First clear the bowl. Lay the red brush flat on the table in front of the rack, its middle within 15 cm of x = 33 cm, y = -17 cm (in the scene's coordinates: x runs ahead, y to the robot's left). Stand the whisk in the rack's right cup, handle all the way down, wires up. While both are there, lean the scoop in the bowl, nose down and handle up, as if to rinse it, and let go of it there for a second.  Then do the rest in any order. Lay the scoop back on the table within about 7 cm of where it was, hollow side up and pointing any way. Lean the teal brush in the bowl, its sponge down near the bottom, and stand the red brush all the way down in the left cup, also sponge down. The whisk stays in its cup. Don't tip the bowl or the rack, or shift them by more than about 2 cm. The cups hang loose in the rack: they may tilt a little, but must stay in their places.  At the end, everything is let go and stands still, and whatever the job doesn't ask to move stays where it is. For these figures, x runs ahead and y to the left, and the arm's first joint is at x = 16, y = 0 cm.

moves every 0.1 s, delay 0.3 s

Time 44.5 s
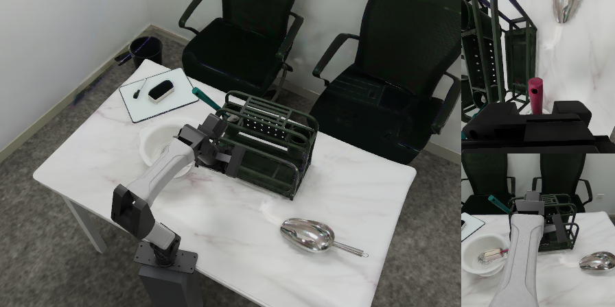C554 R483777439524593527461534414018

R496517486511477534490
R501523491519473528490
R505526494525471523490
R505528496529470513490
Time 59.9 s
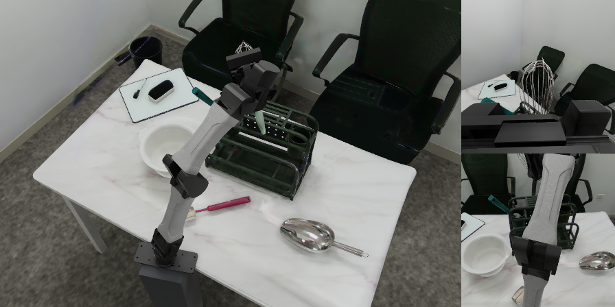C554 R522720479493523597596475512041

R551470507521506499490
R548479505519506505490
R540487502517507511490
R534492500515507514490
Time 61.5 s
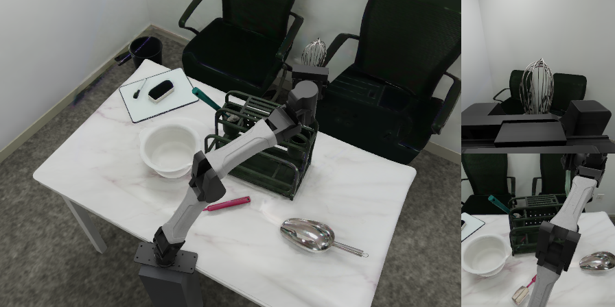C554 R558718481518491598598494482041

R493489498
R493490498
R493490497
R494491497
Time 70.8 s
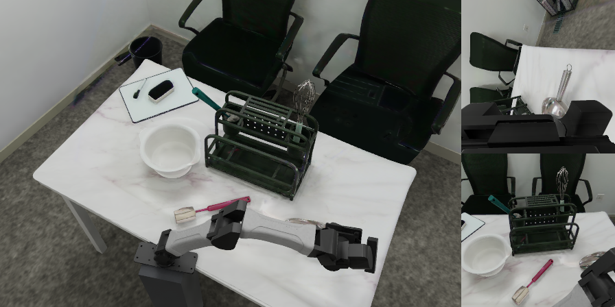C554 R575796387544564564492573432047

R502501489495505503500
R504495491496503499500
R505494492496502498500
R505494492496502498500
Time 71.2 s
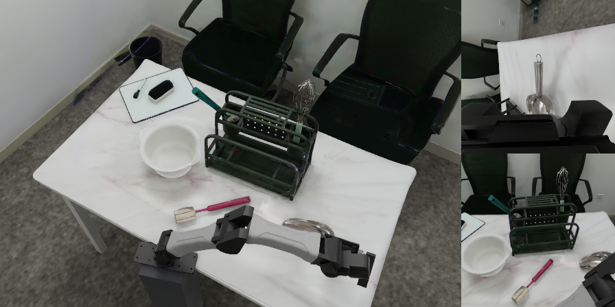C554 R572804384537573557476567430047

R506494492497502498500
R505495494498502498500
R503498495
R501501498
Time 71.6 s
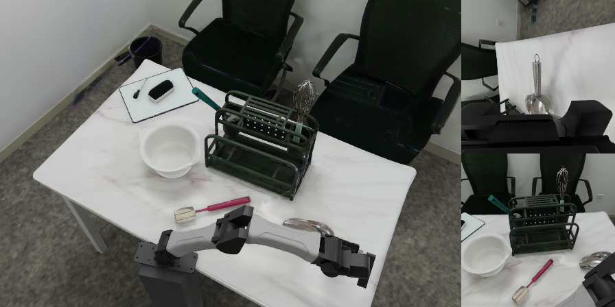C554 R573803383538574556476566429047

hold
hold
hold
R506504503494502498500
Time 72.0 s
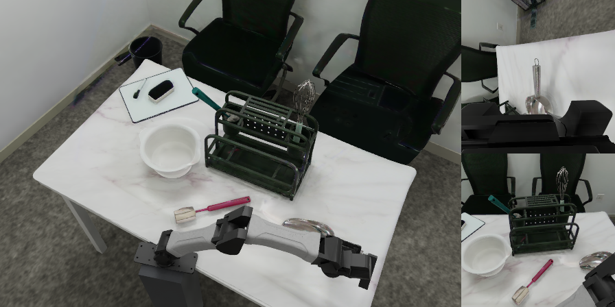C554 R574802382540574554475565429047

R511508505488504497500
R517513507483508495500
R522511512479509493500
R528506515478510489500
R535495511477511485500
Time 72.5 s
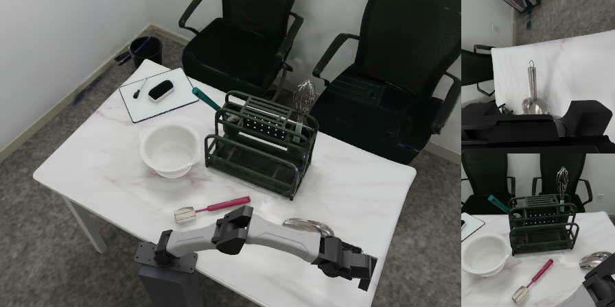C554 R575807381540579546470559425047

R535495506482510484500
R533498503487508486500
R529499501493506488500
R525502501495504491500
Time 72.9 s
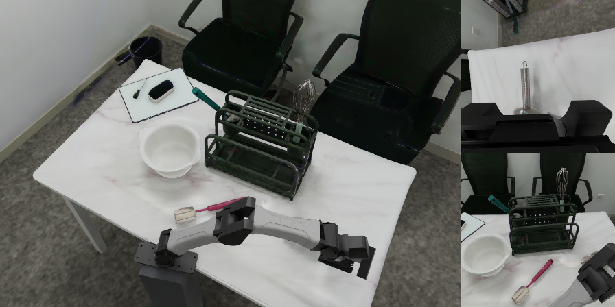C554 R580816387544586527465544417047

R519502504497502493500
R514503506498500495500
R512501507499499495500
R510500507499498496500
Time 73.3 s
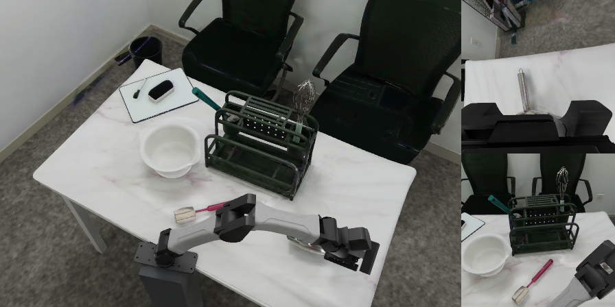C554 R585817385551584519463541417047

R510500507499498496500
R509500507499498496500
R507500506499499497460
R505500505500499498460
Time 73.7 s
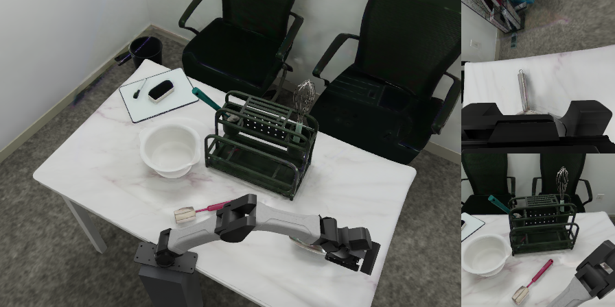C554 R586817385551584519464541417047

R502500503500499499468
R501500500501500499489
R500498497
R498497498
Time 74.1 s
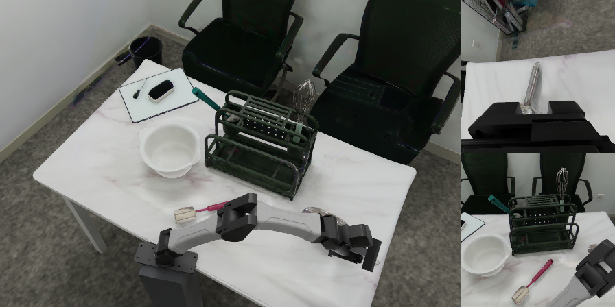C554 R588818388553582519465542416004

R498497498
R498498498
R498498499
R498498501
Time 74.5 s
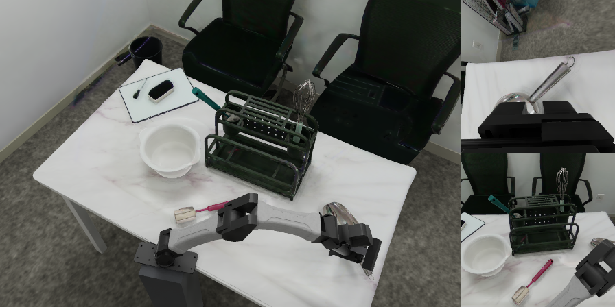C554 R588818388554582518465541416003

R498498501
R498498500
R498498500
R498498500
R498498500
R498498500
R497498500
R498498500
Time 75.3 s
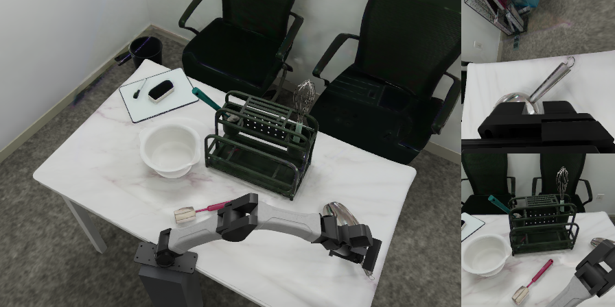C554 R589818388554582519466542416003

R498498500
R498498500
R498498500
R498498500500500501540
R498498500500500501540
R498498500500500501536
R499498500499500500514
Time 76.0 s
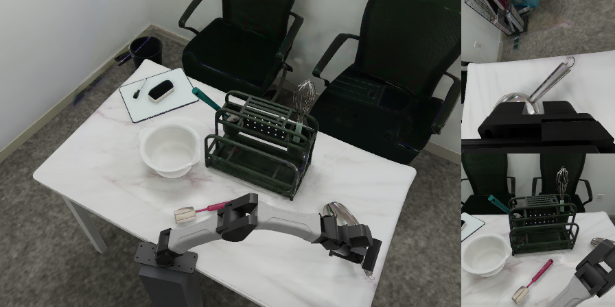C554 R588818388554582519466542416021

R500497500
R501497500
R501497500
R494486498
